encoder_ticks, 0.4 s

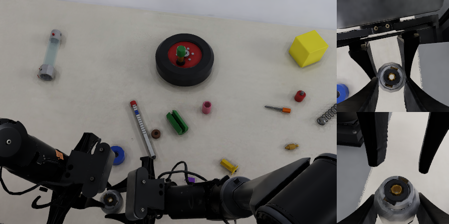R joints 48 114 -34 -55 -55 9, 157 66 63, -8 88 -46, 99 13 6, 44. L joints -34 77 -37 -35 43 86, 156 82 127, -1 -46 -89, -99 13 -5, 29. Camera 10 -61 722, 48 7 -87, 14 -99 0
2596,3344,1664,1421,1418,2147,44,1661,2921,1632,1654,2538,3031,29

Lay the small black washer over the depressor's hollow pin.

2596,3344,1664,1421,1418,2147,0,1664,2912,1618,1666,2558,3022,28
